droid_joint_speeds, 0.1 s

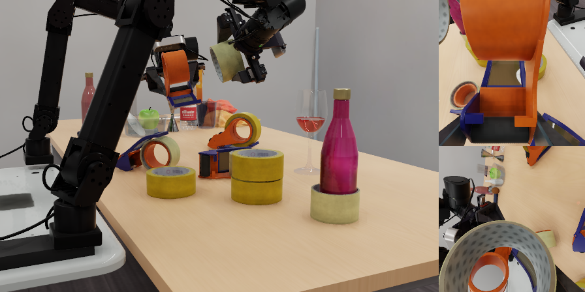R joints 18 113 114 -61 -59 21, 385 -27 272, -4 90 -44, 19 -43 -88, 85. L joints -10 99 84 -68 59 95, 312 102 203, -9 -86 -51, -96 21 -17, 60. Camera -103 -1048 288, 41 89 -18, 91 -42 0

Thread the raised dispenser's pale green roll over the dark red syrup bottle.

[-0.21, -0.21, -0.13, -0.12, 0.19, -0.45, 0.50, 0.00, 0.00, 0.00, 0.00, 0.00, 0.00, 0.79]
